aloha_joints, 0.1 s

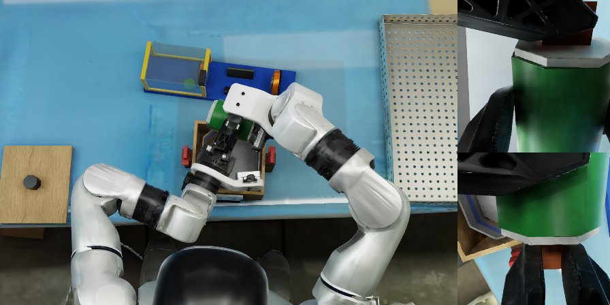R joints -112 -43 92 14 64 60 49, 320 -48 149, 5 25 -97, 96 -26 -2, 12. L joints -72 31 -89 -31 -38 84 67, 330 -6 153, 95 -32 -1, 0 4 -100, 52. Camera 81 -17 955, 24 2 -97, 10 -99 0
[-1.251, 0.538, -1.549, -0.540, -0.664, 1.468, 1.175, 0.61, -1.952, -0.748, 1.609, 0.239, 1.118, 1.039, 0.858, 0.14]

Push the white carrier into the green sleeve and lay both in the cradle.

[-1.251, 0.536, -1.548, -0.538, -0.667, 1.472, 1.179, 0.51, -1.952, -0.748, 1.609, 0.240, 1.118, 1.037, 0.859, 0.00]
